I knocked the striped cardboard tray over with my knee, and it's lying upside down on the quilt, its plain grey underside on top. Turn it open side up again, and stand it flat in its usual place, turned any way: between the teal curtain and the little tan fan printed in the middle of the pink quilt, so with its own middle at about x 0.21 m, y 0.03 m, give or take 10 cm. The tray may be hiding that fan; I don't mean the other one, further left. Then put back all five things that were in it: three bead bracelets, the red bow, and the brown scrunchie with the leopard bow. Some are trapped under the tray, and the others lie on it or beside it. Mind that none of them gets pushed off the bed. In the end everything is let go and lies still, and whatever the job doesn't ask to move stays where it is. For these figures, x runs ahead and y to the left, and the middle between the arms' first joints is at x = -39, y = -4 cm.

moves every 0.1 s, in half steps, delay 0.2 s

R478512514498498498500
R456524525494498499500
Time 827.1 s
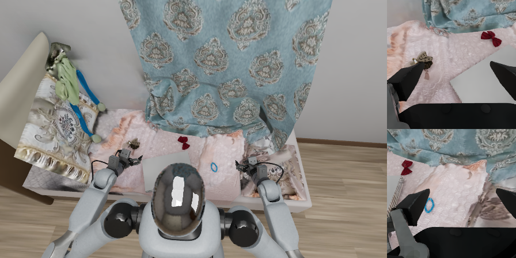C558 R582787379482557581598499522099e609745231 L419795391528559576594500466098e374749247

R442528532494496499495e545494568
R443528534494494499495e553484574
R444532531493494497494
R444532531493496497500
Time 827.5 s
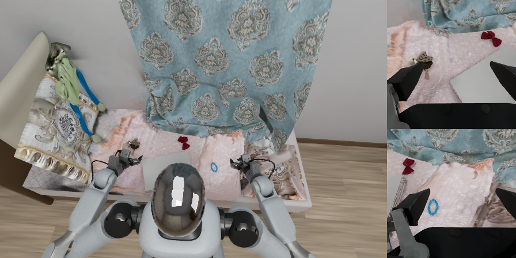C558 R572792385482560578597499524095e613746240 L419795391528559576594500466098e374749247

R440532532492496499500e519514578
R443528534494496499500e519510580
R447530533493494497500
R442532530492496499500
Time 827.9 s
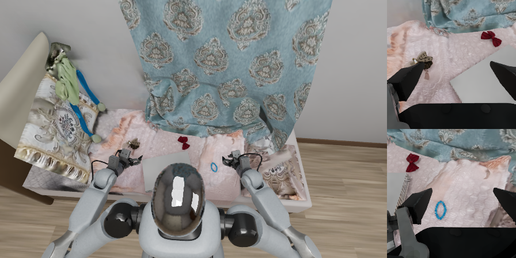C558 R562798392481564575597498526092e617750255 L419795391528559576594500466098e374749247

R445528533494496499494e498518577
R443528534494496499494e506504584
R447532533493496497493
R445532533493496497500
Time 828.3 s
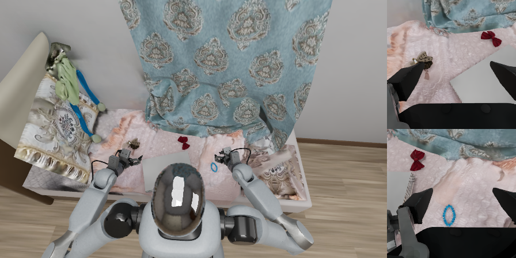C558 R550804398480568570596499528088e616754270 L419795391528559576594500466098e374749247

R444532531493496497500e493502582
R447530533493496497500e491498582
R447530533493496497495
R445530533493496497495
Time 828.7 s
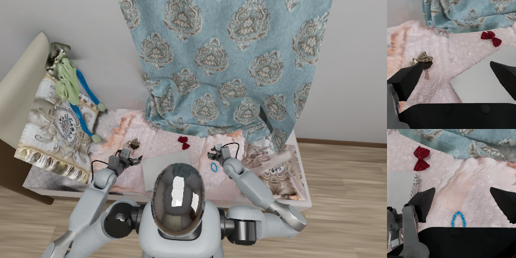C558 R539811405480572567595499531084e614756286 L419795391528559576594500466098e374749247

R447532533493496497495e476500575
R449530535493496497500e476496575
R449530535493496497500
R449530535493496497500
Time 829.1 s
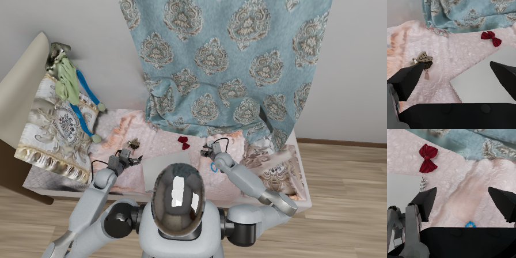C558 R528817411479575562594499533079e609757301 L419795391528559576594500466098e374749247

R449532533493498497495e464498567
R451532534493498497495
R449530535493496497494
R451532532493496497500
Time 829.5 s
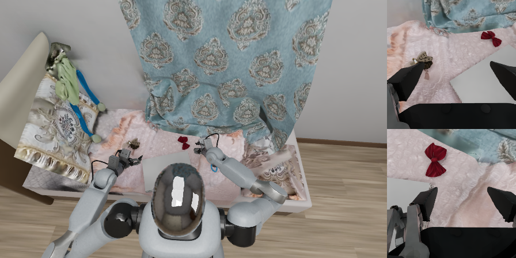C558 R517822418479578559593499536075e601757314 L419795391528559576594500466098e374749247

R451530534493496497500e456486564
R451532532491498497500e454482564
R457526533493498497500
R462524528
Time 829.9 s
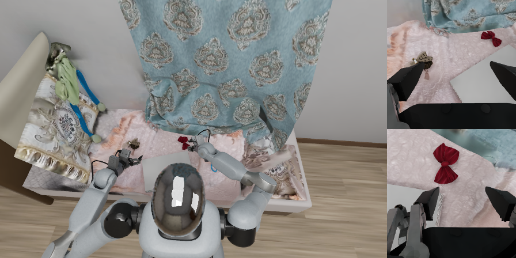C558 R506829424478582554592500538072e592757325 L419795391528559576594500466098e374749247

R473522523496498499500
R486512514e490468536
R490506514500500498494e494460539
R492508515499498496494
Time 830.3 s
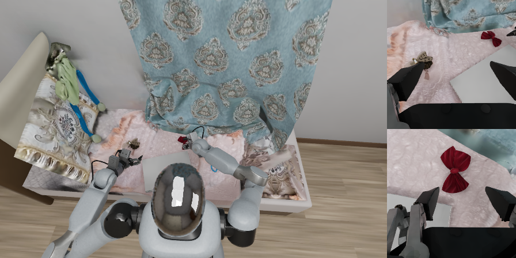C558 R499833428477583550592502539072e584755332 L419795391528559576594500466098e374749247

R485512510497498496495
R487508508
R489506508e491468530
R491506508e493458534
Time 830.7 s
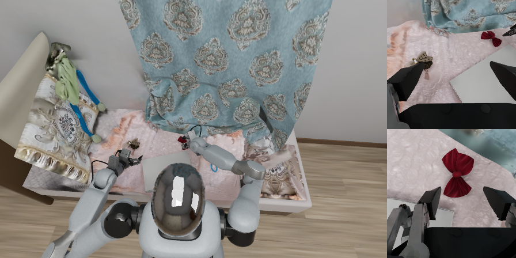C558 R496834430478584550592500540066e582750338 L419795391528559576594500466098e374749247

R494504511499498496500
R491506508
R493504505
Re500482512
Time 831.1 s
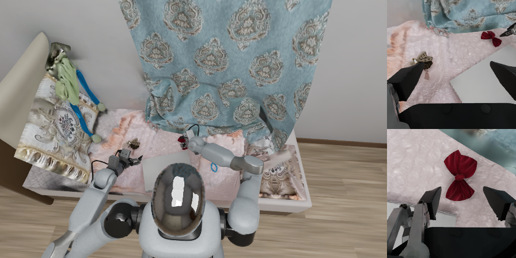C558 R494835432479585549592500540066e580746342 L419795391528559576594500466098e374749247

Re502482510
hold
hold
hold
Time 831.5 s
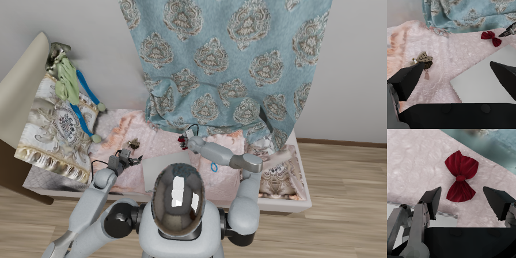C558 R494836432479585549592499540066e578745343 L419795391528559576594500466098e374749247

hold
R495516509500510500500
R493534517500522500500
R490546516498522500500
R495548517498516500500e455510509
R502548522500510500500e461500512
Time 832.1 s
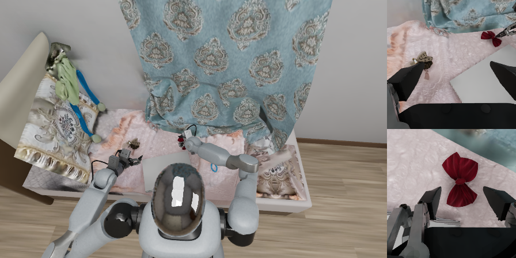C558 R492841434484585551595500530066e573747344 L419795391528559576594500466098e374749247

R504548522
R505538517
R506530513
R505518507
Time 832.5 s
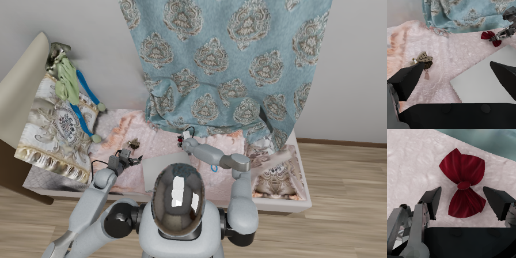C558 R491849439486584552596500526066e566749345 L419795391528559576594500466098e374749247

R502512502
R500506500500500500460
R500504498500500500460
R502502500500500500460
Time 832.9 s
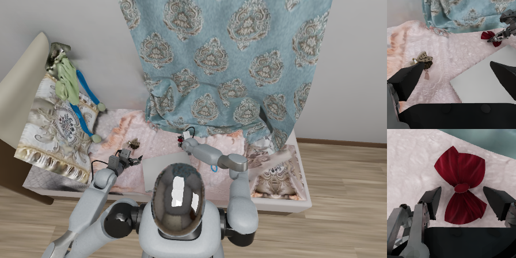C558 R491851440486584552597500526055e563749346 L419795391528559576594500466098e374749247

R506504497500500498464
R506504497500500498475
R504504497500500498479
R504504497500500500481
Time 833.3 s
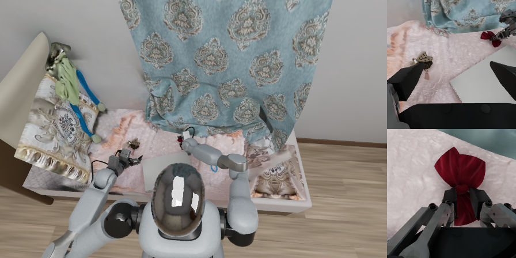C558 R491851440486584552597500526020e563749346 L419795391528559576594500466098e374749247

R504504497500500500482
R503504495498500500482
R501504496
R501484496
R501464496
R500424500
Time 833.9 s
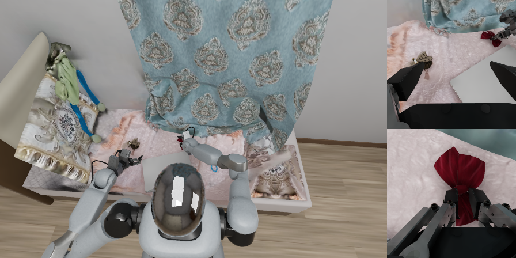C558 R492851439486585551597500526018e565748346 L419795391528559576594500466098e374749247

R496394503e541452518
R490424504e525464514
R490470502
R499504492
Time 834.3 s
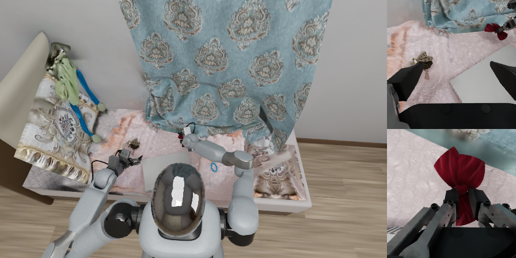C558 R492834441486584552597500525018e570744347 L419795391528559576594500466098e374749247

R501504496
R502504498
R502502498
R502502498
R502502498
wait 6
R526500488
R553500479500502500490
R571502476502504498490
